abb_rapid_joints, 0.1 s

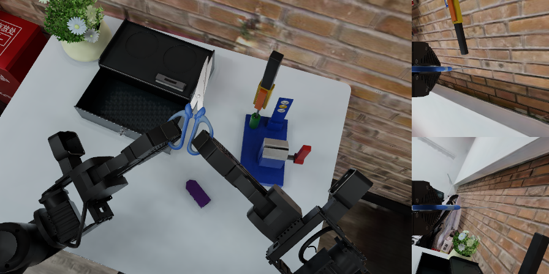R joints 4 -27 21 -135 -101 29 -9, 352 90 278, 40 91 8, 40 -9 -91, 7. L joints 39 26 10 -135 105 23 -26, 351 144 272, 70 -61 37, -40 11 91, 9. Camera 174 15 771, 35 14 -93, 38 -93 0
T_ROB_R: MoveAbsJ [3.7,-27.4,20.7,-135.0,-101.4,29.1,-9.2], vmax, fine, tool0;
T_ROB_R: g_MoveTo 6.9;
T_ROB_L: MoveAbsJ [38.8,26.0,9.6,-134.8,104.7,23.0,-26.2], vmax, fine, tool0;
T_ROB_L: g_MoveTo 8.6;

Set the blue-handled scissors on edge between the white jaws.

T_ROB_R: MoveAbsJ [-2.0,-30.7,19.2,-132.0,-109.0,33.8,-10.6], vmax, fine, tool0;
T_ROB_R: g_MoveTo 0.0;
T_ROB_L: MoveAbsJ [33.6,38.7,15.2,-127.6,112.1,32.3,-29.6], vmax, fine, tool0;
T_ROB_L: g_MoveTo 0.0;
